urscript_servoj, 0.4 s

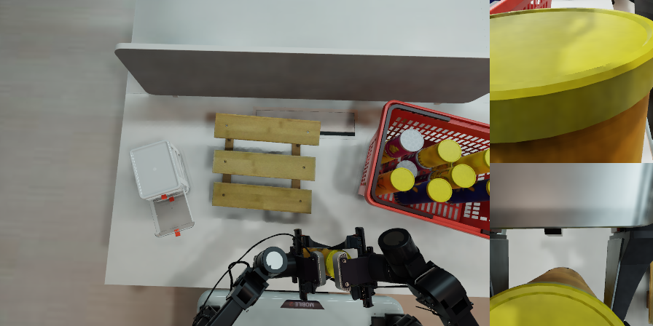R joints 37 91 107 -80 -33 -50, 219 -25 314, -6 66 -75, 100 7 -1, 67. L joints -40 71 51 -1 43 17, 217 -20 265, 8 -96 -26, -100 -8 1, 67. Camera 315 193 1079, 19 1 -98, 4 -100 -1
servoj([0.6506, 1.5852, 1.8760, -1.4022, -0.5776, -0.8646]) # right
rq_move(61) # right
servoj([-0.6909, 1.2442, 0.8887, -0.0172, 0.7584, 0.2988]) # left
rq_move(61) # left

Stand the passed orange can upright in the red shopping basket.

rq_move(182) # right
rq_move(162) # left
